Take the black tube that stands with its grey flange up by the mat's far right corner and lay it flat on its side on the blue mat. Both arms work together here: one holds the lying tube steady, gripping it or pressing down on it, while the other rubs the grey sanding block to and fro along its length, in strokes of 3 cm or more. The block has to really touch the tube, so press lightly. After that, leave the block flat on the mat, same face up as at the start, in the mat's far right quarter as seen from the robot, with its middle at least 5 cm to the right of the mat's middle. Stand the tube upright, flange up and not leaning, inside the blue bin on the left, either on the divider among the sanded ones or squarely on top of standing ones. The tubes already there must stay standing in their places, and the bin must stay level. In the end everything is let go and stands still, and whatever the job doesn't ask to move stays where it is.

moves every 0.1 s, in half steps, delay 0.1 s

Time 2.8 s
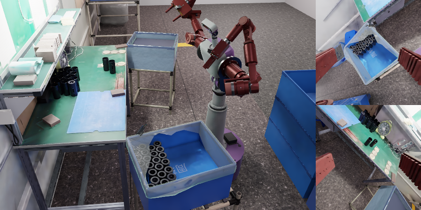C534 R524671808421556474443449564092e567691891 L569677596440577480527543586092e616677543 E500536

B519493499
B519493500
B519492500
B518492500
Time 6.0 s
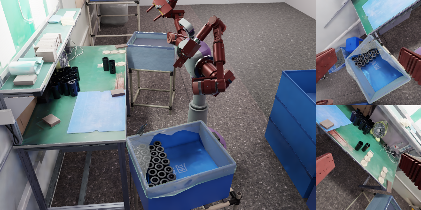C534 R485671810421556475443449564092e529691893 L529677598440577480528543586092e576677545 E500536

B519492500
B518492499
B518492499
B518492500
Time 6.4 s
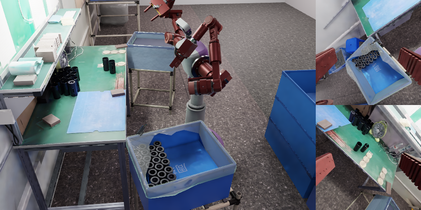C534 R481671810421556475443449564092e525691893 L525677599440577480528543586092e571677545 E500536

B518492500
B519492500
B519493499
B519493499
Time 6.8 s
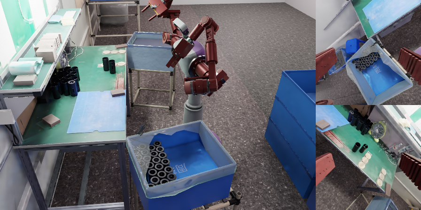C534 R476671811421556475443449564092e520691893 L520677599440577480528543586092e567677546 E500536

B519493499
B518492500
B518492500
B518492499
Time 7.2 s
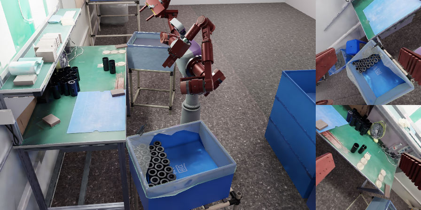C534 R471671811421556475443449564092e515691893 L515677599440577480528543586092e561677546 E500536

B519492499
B519492500
B519492500
B519492500
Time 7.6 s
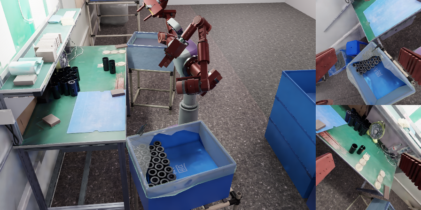C534 R467671811421556475443449564092e511691894 L510677599440577480528543586092e557677546 E500536

B518492499
B518492499
B518492500
B518492500
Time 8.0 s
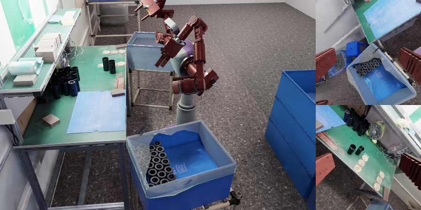C534 R462671812421556475443449564092e506691894 L505677600440577480528543586092e552677546 E500536

B519492499
B519492499
B519492499
B519492500
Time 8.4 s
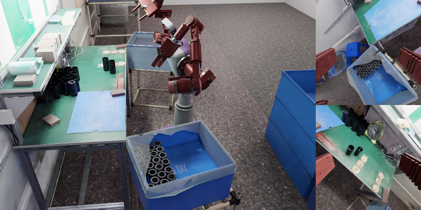C534 R457671812421556475443449564092e501691894 L500677600440577480528543586092e547677547 E500536

B518492500
B518493500
B518493500
B518493499
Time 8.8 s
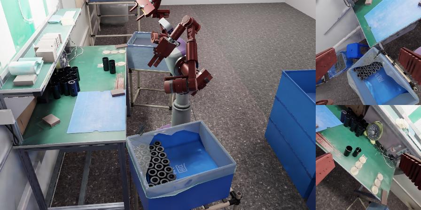C534 R453671812421556475443449564092e496691895 L496677600440577480528543585092e542677547 E500536

B519492499
B519492500
B519492500
B519492499
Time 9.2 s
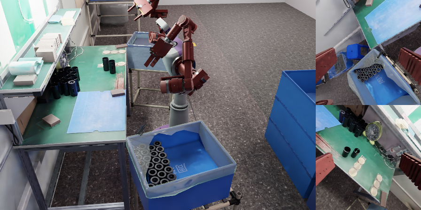C534 R448671813421556475443449564092e492691895 L491677601440577481528543585092e537677547 E500536

B519492499
B518492499
B518492500
B518492500
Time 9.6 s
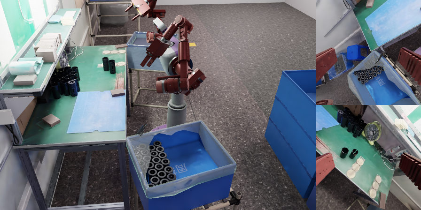C534 R443671813421556475443449564092e487691895 L486677601440577481528543585092e532677547 E500536

B518492499
B514494500
B509496500
B505497500
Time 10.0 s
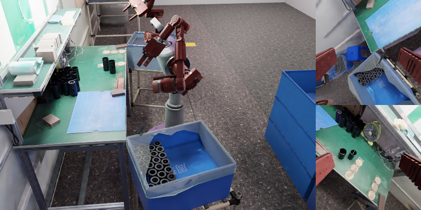C534 R439671813421556475443449564092e483691896 L481677601440577481528543585092e528677548 E500536

hold
hold
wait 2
R498508487499502497500 L489506507
R497518476500504494500 L477512513503502499500
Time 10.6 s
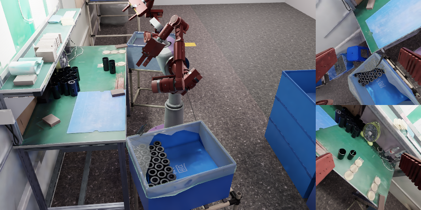C534 R438671813421556475443449565092e482690895 L480677602440577481528544585092e527677548 E500536

R495536452502506488500 L453524529506506500500e506508496
R493550430502510482500 L432534541509510499500e499510496
R491566411501514477500 L414542550511510499500
R489574398502516473500 L403550559511512497500
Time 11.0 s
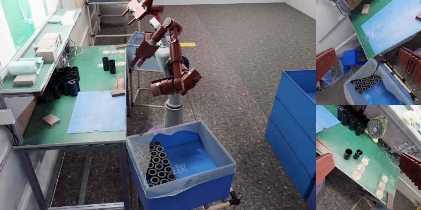C534 R436681799427566480443458570092e483677890 L466684610438578489534538586092e523680548 E500536

R489578393503514472500e513382433 L400554562511512497495
R490578396502514473500e505382420 L398554561513512498495
R489576398502516473500 L397554563513514498500
R490578396502516473500 L398554561511512497500
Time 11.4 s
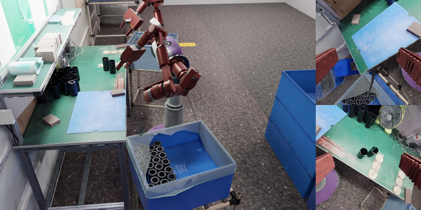C534 R434695779438578487443468576092e483657877 L447693622439579501541531586088e513685550 E500536

R490578394502516473500 L398554561511512497495
R490578394503516472500 L397554563513514498495e435548525
R490578394501516471500 L397556563513512498500e434550527
R490578396500514473500 L399556564511512497500
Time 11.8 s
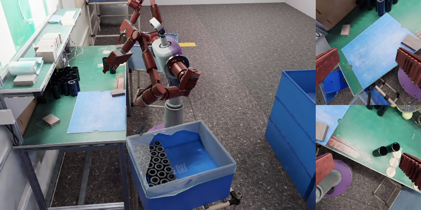C534 R432713754456590494448481583092e472637848 L422705637440579515550522584084e499694555 E500536

R490578394500514473500e433466363 L399554564511512499500
R490580394502516473500e430482359 L399554564513512498500
R490580394503516472500 L399554564513514498494
R492578394501516471500 L397554563513512498494
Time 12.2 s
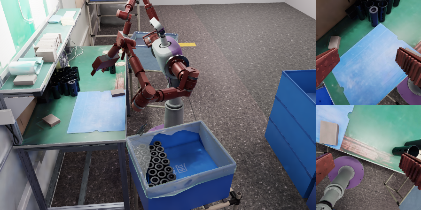C534 R430727734472596498455489588092e459633824 L403715648443577526557515581082e489701562 E500536

R492578394500516473500 L399556564513512498500
R492580394500516473500 L399554564511512497500
R496582404501512477500 L399554564511512497500
R497586413500510481500 L400554566513512498500
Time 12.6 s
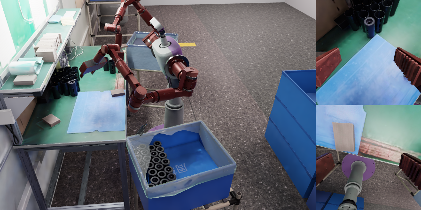C534 R428743711492600500464497593092e443640798 L381725661446575538564508576079e478708572 E500536

R500590430500506487500 L407558564511510497494
R502592444501504492500 L414560563509510499494
R504582457 L426564560507506498500
R503574465 L437570557505504497500
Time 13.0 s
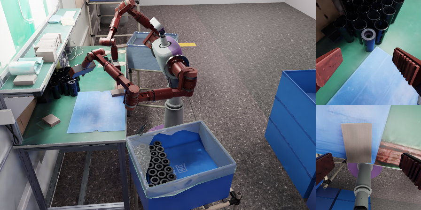C534 R427761697500600499468501595092e434650782 L362737674450572548570502571074e469715587 E500536

R503552478 L452564550
R502534488 L461558542
R500514494e485520495 L474540529
R501504498e484516503 L485526520
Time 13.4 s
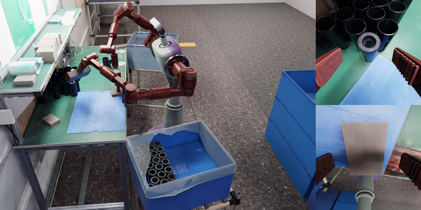C534 R428771693500600500468500595092e431656775 L351751684451572550571500570074e464719599 E500536

L493512508
L497502501
hold
hold
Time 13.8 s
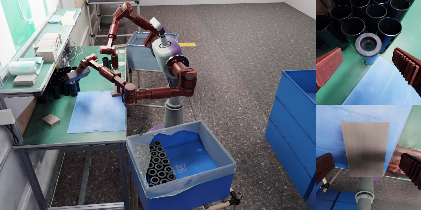C534 R428771693500600500468500595092e430657775 L350752685451572549571500570074e463720602 E500536

hold
R500504500 L499504504
R501506498 L496510505
R503514497 L491518508
R503520497 L488524511
R501524496 L486528517
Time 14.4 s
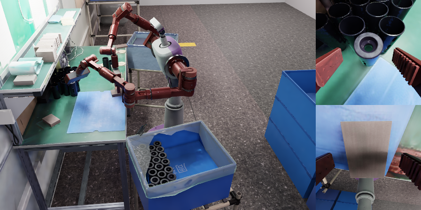C534 R428773692500600499468501595092e429658775 L349754686451572549571500570074e462721603 E500536

R501526496e481524494 L483530520
R501524498e480526498 L486526518
R503520499 L486522517
R500514500 L490516511
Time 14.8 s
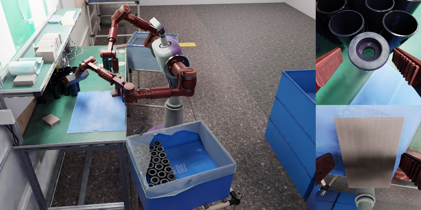C534 R428778691500600500468500595092e427662773 L346760689451572549571500570074e461723608 E500536

R500508500 L496510507
L499504504
Re493508502
Re493508502
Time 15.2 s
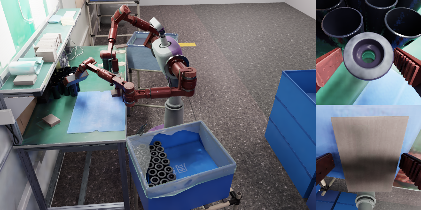C534 R428779691500600500468500595092e426663773 L345762690451572549571500570074e461724611 E500536

hold
hold
hold
R500500500499498502460 L500500500500500500460
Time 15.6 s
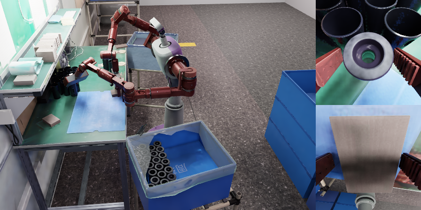C534 R428779691500600500468500595092e425663773 L345762691451572549571500570074e461724611 E500536

R500500500500498500460 L500500500500500500460
R499500502502500501474 L500500500500500500480
R500500500500500500485 L500500500500500500483
R500500500500500500485 L500500500500500500484
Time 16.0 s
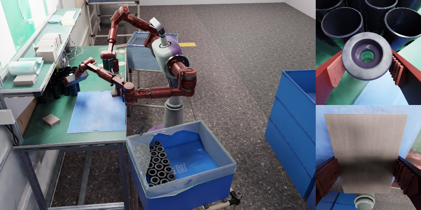C534 R428780692500600500468500595061e425663773 L345762691451572549571500570050e461724611 E500536

R500500500500500500485 L500498500500500500484
L500494500
L500488500
R500492500 L503476499
R500486500 L505466497501498498490
R500472500 L525466487509494486490
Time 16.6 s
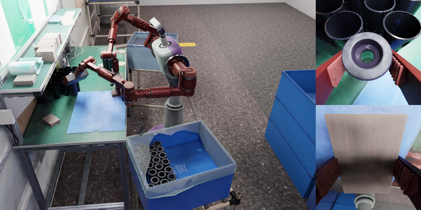C534 R428779692500600500468500595061e425663774 L345759690451572549571500570050e461723610 E500536

R500460500500502500490e498494514 L544468481514492475490
R502458501500512500490e499492515 L571478469521490461490
R504458501500520500490 L593486461527486450490
R506464502499528502490 L600492452529484444490
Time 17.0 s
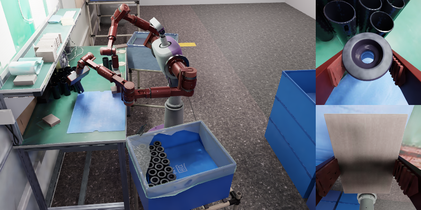C534 R429770692500600501475500597061e427661776 L360753685468576557560470574050e463721602 E500536

R508472502499536502490 L603494454531484443490
R508476502500540500490 L596500456525478443490
R509480505500540500490e508486507 L589506458518476443490
R509480505500542500490e508488509 L574514465508474444490
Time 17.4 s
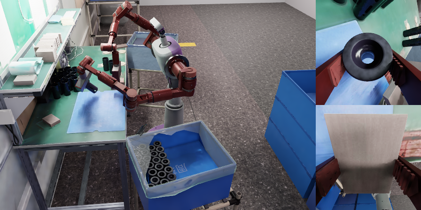C534 R430765693500600500502500600061e430656777 L378753677488573567532439572050e466724592 E500536

R510480503500542500490 L560522471497470444490
R510478503500542500490 L552528477489468444490
R509478505500542500490 L547532479484468444490
R506482500500538500490 L545532479483466444490e495478509
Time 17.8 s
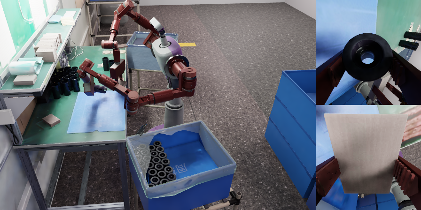C534 R432761694500600500534500594061e433653778 L391758671505576565486437576050e468725588 E500536

R503484497500536500490 L544530481483466444490e494482511
R493492483500528500490 L544530481483468444490
R482498471500518500490e492518479 L544532481483468444490
R474508458500510500490e481534467 L544530481484468446490
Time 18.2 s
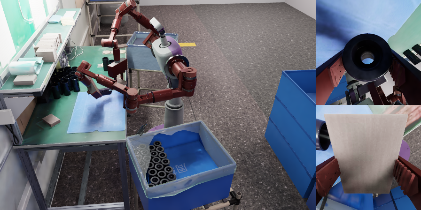C534 R431758692500600500555500584061e435651776 L401765666523578558444462573050e467722591 E500536

R465516446 L542532482486468447490
R469522452 L534534486489474456490
R475526460 L526534490490482467490
R483526475 L515530494494490481490
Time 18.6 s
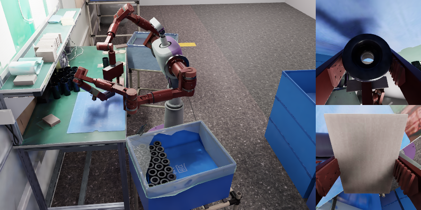C534 R424761682500600499557501582061e432659769 L409772663538573557421493561050e466725593 E500536

R492526487e478534491 L507528498498496493490
R496520494e475530498 L503522499
R503516497 L501518498
R500508500 L500510500
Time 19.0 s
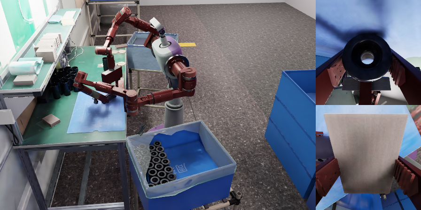C534 R423766679500600500557500582061e429664765 L410777663540572557419499559050e466727594 E500536

R500504500 L500506500
hold
Re491510503
Re491510503
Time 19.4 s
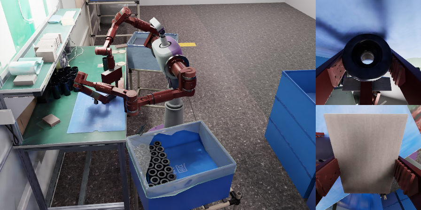C534 R423767679499600500557500582061e429665765 L410778663540572557419499559050e466728594 E500536

hold
hold
hold
hold
R495500490
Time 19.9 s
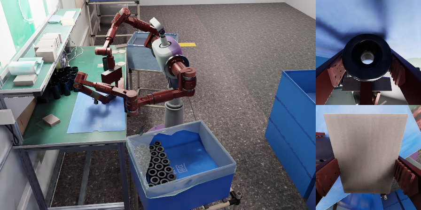C534 R422767679499600500557500582061e428666765 L410778663540572557419499559050e466728594 E500536

R487502481
R482504477
R484506478
R485504476e488532484
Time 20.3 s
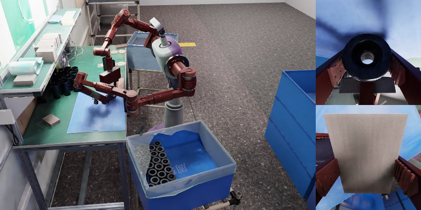C534 R420767676500600500557500582061e427669763 L410778663540572557419499559050e466728594 E500536

R486502479e487534487
R487502481
R486502479
R499502496
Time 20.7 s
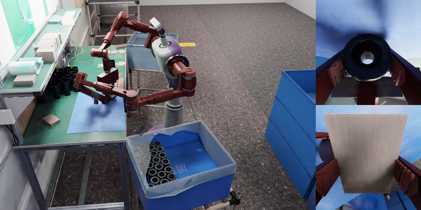C534 R417767671500600500557500582061e426674760 L410778663540572557419499559050e466728594 E500536

R512502514
R516500522e481502527
R515500524e478504529
R515500524
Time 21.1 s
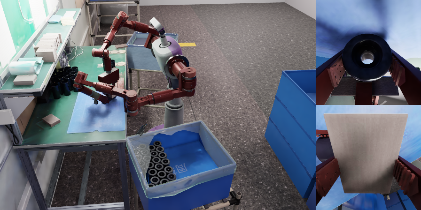C534 R419767673499600499557501582061e425674762 L410778663540572557419499559050e466728594 E500536

R514500521
R514500521
R514500521
R501500503e489510507
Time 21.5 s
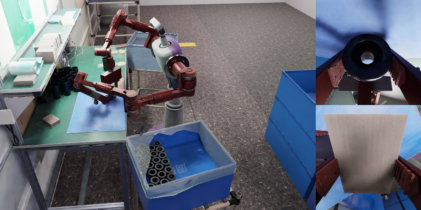C534 R422768677499600499557501582061e423673766 L410778663540572557419499559050e466728594 E500536

R490500486e490524491
R486502479
R482500477
R485500476
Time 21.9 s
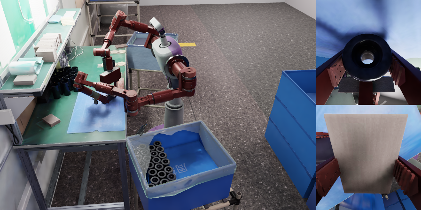C534 R420767675500600500557500582061e422675765 L410778663540572557419499559050e466728594 E500536

R486502479
R486502479
R486502479e497528482
R499502497e489520501
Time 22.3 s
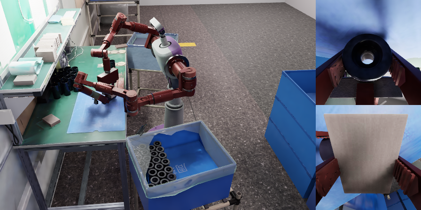C534 R416767670500600500557500582061e423678761 L410778663540572557419499558050e466728594 E500536

R511502516
R516500522
R515500524
R515500524
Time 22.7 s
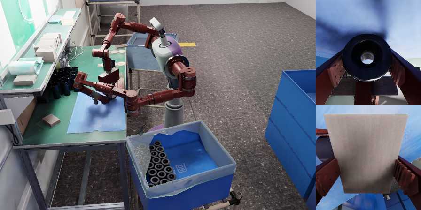C534 R419767673499600499557501582061e421679763 L410778663540572557419499559050e466728594 E500536

R514500521
R512500521e487504521
R514500521e486506523
R501500504
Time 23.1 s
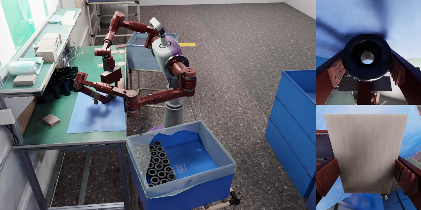C534 R422767677499600499557501582061e420678766 L410778663540572557419499559050e466728594 E500536

R488500486
R484502478
R485502476
R485500476
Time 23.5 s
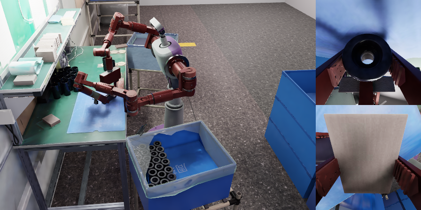C534 R420767675500600500557500582061e419680765 L410778663540572557419499559050e466728594 E500536

R486500479
R485502480e499522483
R488502479e499526483
R492502487
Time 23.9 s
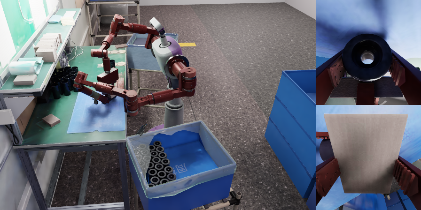C534 R417767671500600500557500582061e420683762 L410778663540572557419499559050e466728594 E500536

R503502503
R510500514
R510500514
R508500513
